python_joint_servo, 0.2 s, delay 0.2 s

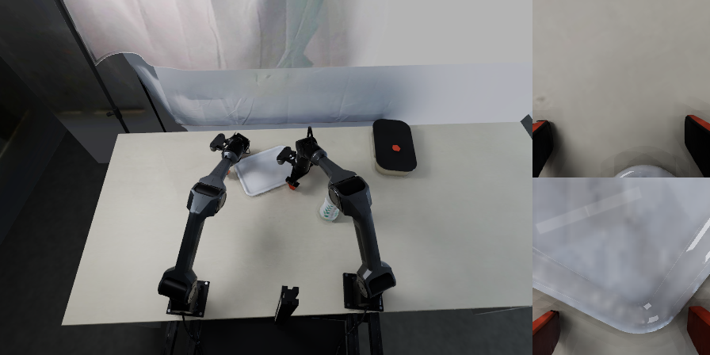R joints 29 138 -109 2 66 -33, 443 -117 13, -1 2 -100, 81 -59 -2, 100. L joints -16 150 -131 23 67 -84, 525 174 14, 17 30 -94, 84 -54 -1, 100. Camera -154 34 1020, 51 -1 -86, -3 -100 0
right.servo_j([0.501, 2.406, -1.899, 0.032, 1.149, -0.571])
right.gripper.move(0.100)
left.servo_j([-0.280, 2.623, -2.289, 0.405, 1.174, -1.474])
left.gripper.move(0.100)

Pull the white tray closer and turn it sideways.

right.servo_j([0.501, 2.409, -1.903, 0.032, 1.146, -0.571])
left.servo_j([-0.280, 2.628, -2.297, 0.405, 1.177, -1.473])
